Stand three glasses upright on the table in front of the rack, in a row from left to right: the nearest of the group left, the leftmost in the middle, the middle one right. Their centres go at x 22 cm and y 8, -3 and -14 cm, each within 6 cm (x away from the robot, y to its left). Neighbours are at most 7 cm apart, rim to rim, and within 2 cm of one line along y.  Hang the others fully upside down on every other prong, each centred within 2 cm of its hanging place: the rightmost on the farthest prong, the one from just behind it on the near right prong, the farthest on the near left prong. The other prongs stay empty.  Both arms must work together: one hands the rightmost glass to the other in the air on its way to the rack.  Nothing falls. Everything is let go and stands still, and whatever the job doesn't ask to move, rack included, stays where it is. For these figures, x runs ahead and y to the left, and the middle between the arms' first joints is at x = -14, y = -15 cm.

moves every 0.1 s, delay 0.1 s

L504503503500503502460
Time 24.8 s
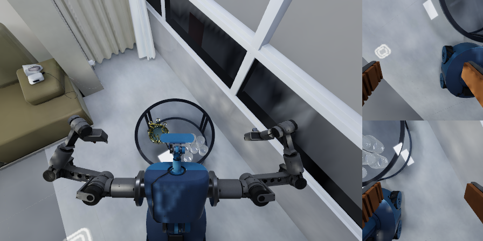C561 R621751354501596528600499502068 L380749343501600502600499500068

L509507505499506504460
L520515508499514508485
L528521511500520512500
L537527511500524512500
L543531511499528511500
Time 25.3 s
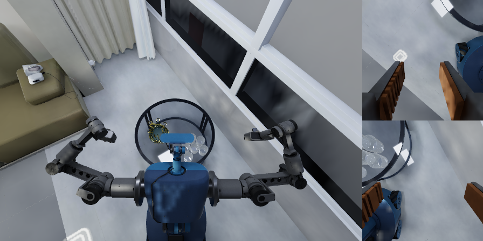C561 R621751354501596528600499502068 L391757347487599504596514475029

L547534510499528508500
L551535510500527506500
L553535508500525502500
L554535505500523499500
L554534503500522497500
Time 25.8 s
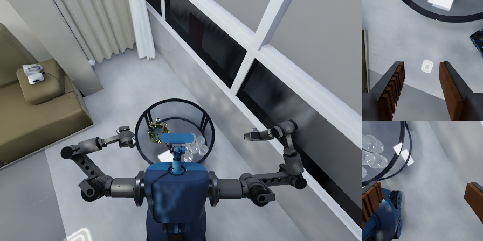C561 R621751354501596528600499502068 L418775353481597514570524432029

L555534501500521496500
L556533499500518493500
L557533498500516491500
L555533498499514491500
L555533497498512491500
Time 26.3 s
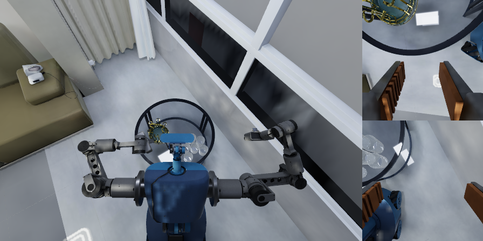C561 R621751354501596528600499502068 L449793353499598519543518412029

L556533496498510490500
L555533495498509489500
L555533494498508489500
L555533494498507490500
L554533493499506490500
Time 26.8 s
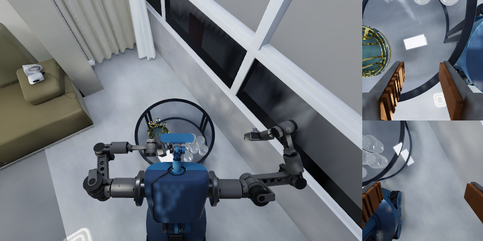C561 R621751354501596528600499502068 L480810351522596515529508405029

L554533492499505490500
L555534491499504491500
L555533490500504491500
L553533489501504492500
L551533488501503493500
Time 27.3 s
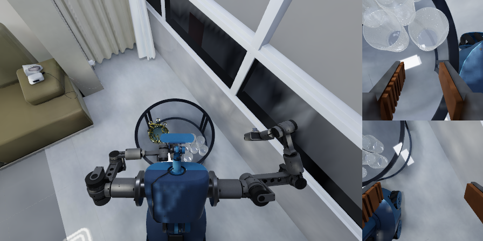C561 R621751354501596528600499502068 L510827348541591512521504402029

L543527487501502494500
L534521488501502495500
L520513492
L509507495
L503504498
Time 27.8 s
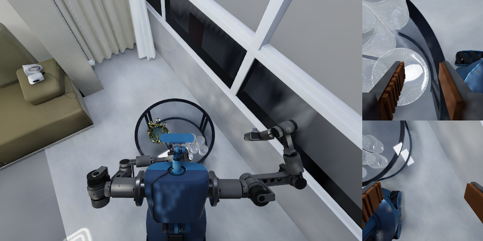C561 R621751354501596528600499502068 L529838342549586512517504402029

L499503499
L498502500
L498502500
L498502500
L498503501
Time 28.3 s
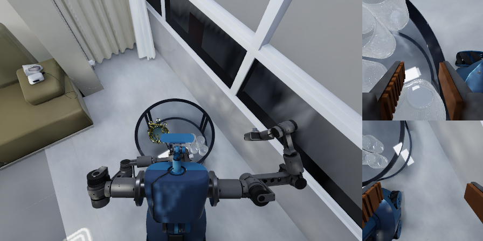C561 R621751354501596528600499502068 L530838342549586512517504402029

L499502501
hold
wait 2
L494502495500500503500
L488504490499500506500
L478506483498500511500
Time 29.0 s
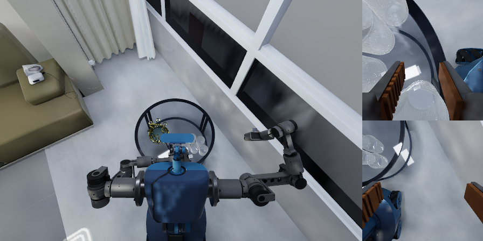C561 R621751354501596528600499502068 L528839341546588512517504402029

L469507478497499516500
L474505481498499513500
L481502486499500510500
L490501493499500505500
hold
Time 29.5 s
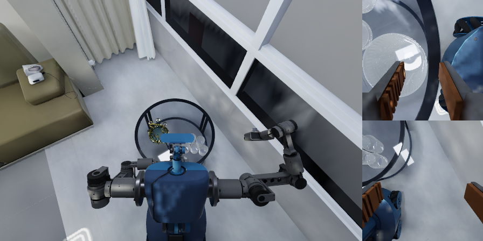C561 R621751354501596528600499502068 L515842332525596509517505402029

hold
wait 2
L501505500
L501509500
L501518499
L502525498
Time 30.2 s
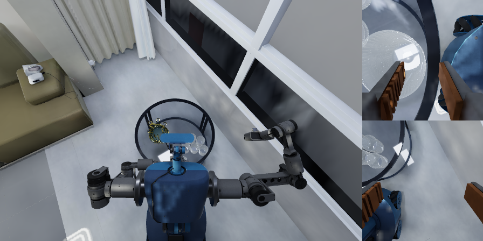C561 R621751354501596528600499502068 L515845332525596509518505402029

L501523498
L500520499
L500514499
L501507499
L501503500500500500472
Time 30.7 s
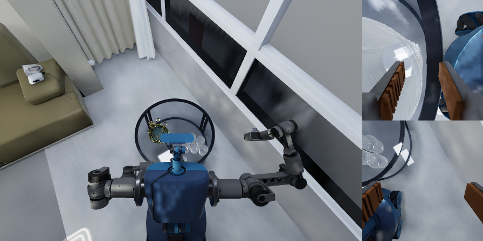C561 R621751354501596528600499502068 L515855332525596509518504402029

L500501500500500500472
hold
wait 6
L500496500
L499491501
L490488506500498500497
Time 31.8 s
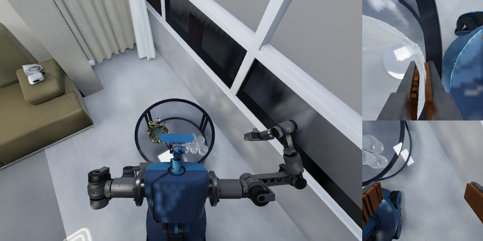C561 R621751354501596528600499502068 L515855331525596509518504402004

L481486511500495499497
L464490519501491499497
L451495526500488499497
L444497528500485500497
L441498528500483500497
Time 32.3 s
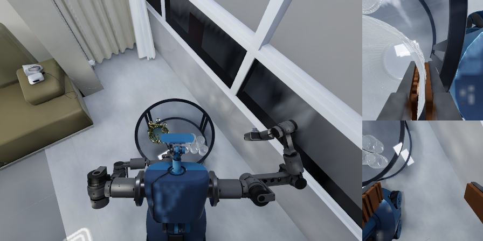C561 R621751354501596528600499502068 L498849340525596512534503406004

L439500528500483501497
L438501528500482501497
L440501527500481501497
L440502526500480502497
L451506521500483501497
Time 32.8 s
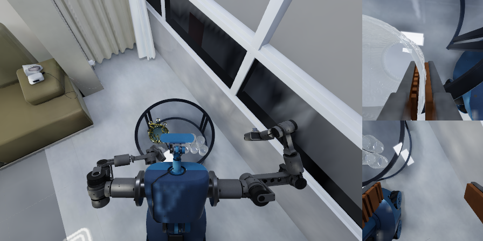C561 R621751354501596528600499502068 L466849354518596520564503424004

L460511516500487501497
L476513509500492501497
L490514504500496501497
L497510501
L500505500
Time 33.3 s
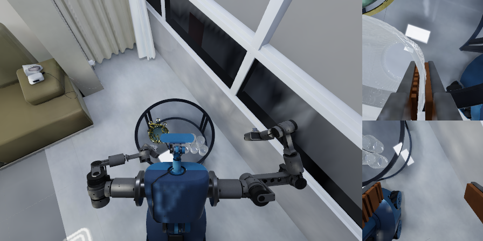C561 R621751354501596528600499502068 L452855361513597523577505436004

L500502501500500500524
L500500501500500500525
L500499500500500500507
hold
hold
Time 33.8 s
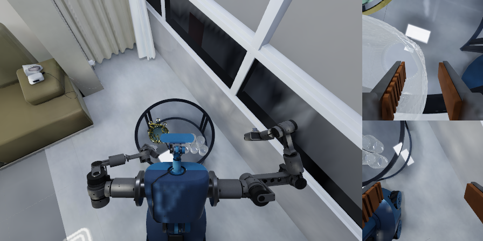C561 R621751354501596528600499502068 L452856361513596523577505436028

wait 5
R496506502498497499460 L500494500
R493513504497495497460 L500487501
R485527508494489495485 L506475502501502498500
R477539511490484494495 L512466502502504497500
R472548511489482494500 L527465503504509495500
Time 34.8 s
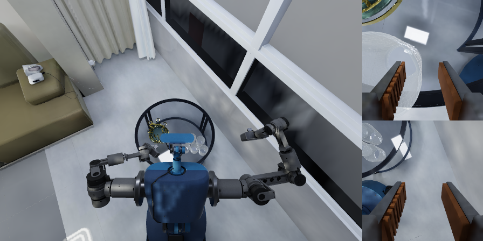C561 R616760357503598521599494515029 L454848361516596523575503434028

R468553511489481495500 L540467505506513492500
R467554510490482498500 L551472506507515490500
R467554511491483499500 L558477506507516489500
R467554510492485500500 L562484505507516490500
R466554510493486501500 L563490504507515490500
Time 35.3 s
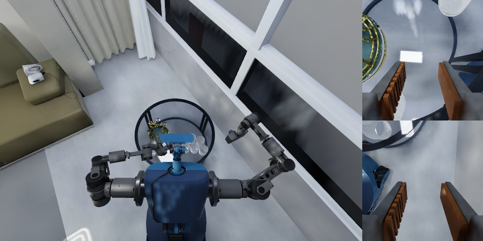C561 R600788363504600504588494548028 L479833363538589527556502417028

R466555510495488502500 L565498503506513491500
R465554509496489502500 L564504503505511492500
R466554509496489502500 L561511502503508493500
R466554509497490503500 L559517501503506494500
R466554509499491503500 L548517498502504496500
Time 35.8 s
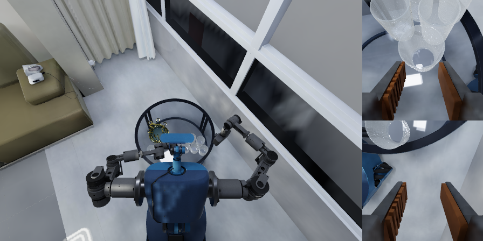C561 R582817370500600497575502566028 L513834366556579526537504407028

R465554509500492502500 L537515496501503497500
R470545507500493501500 L523509497
R475537504500494501500 L511504498
R484523501500497501500 L505501500
R492511499
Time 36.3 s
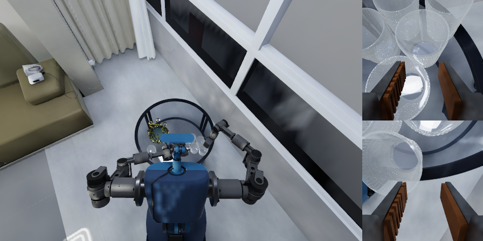C561 R567841373497600496565505576028 L526840366560576525534504406028

R497504500
hold
hold
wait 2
R500505501 L499505499
R500510501 L499510499
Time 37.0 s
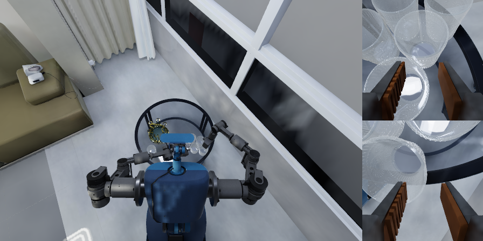C561 R566843374497600496565505576028 L526840366560576525534504406028

R499518500 L499519498
R499524500 L499526497
R499522499 L500524497
R500519499 L500521498
R500513499 L500514499
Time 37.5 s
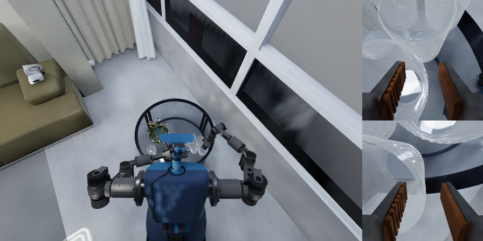C561 R566853374497600496565505576028 L526851365560576525534505406028

R499506499 L500507499
R499502499500499500472 L500503500500500500473
R500501500500499500472 L500500500500500500473
L501499499500500500495
L500500500500500500495
